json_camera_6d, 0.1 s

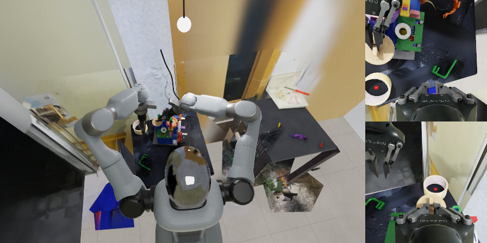R -168 -9 1292, -70 35 62, 7 -84 55, 8. L -241 75 1208, -4 75 67, 6 67 -74, 16. Camera 1247, -2 -54 -84
{"right": {"position": [-0.168, -0.009, 1.292], "rotation": [-0.706, -0.428, -0.564, 0.070, -0.835, 0.545], "gripper": 0.008}, "left": {"position": [-0.241, 0.075, 1.208], "rotation": [0.997, -0.005, 0.071, 0.056, 0.667, -0.743], "gripper": 0.016}}

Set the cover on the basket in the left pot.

{"right": {"position": [-0.168, -0.009, 1.292], "rotation": [-0.707, -0.427, -0.563, 0.071, -0.836, 0.545], "gripper": 0.020}, "left": {"position": [-0.241, 0.075, 1.208], "rotation": [0.997, -0.005, 0.071, 0.056, 0.667, -0.743], "gripper": 0.017}}
